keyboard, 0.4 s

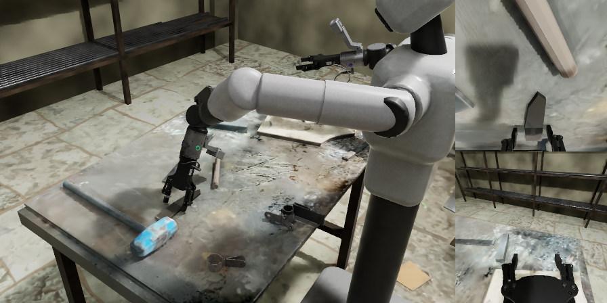R 270 561 1475, -90 25 35, 35 -2 94, 70. L -148 777 954, -30 87 -40, 80 0 -59, 57. Camera 796, 0 54 84, 100 0 0

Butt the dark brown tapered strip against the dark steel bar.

L> a1 x42
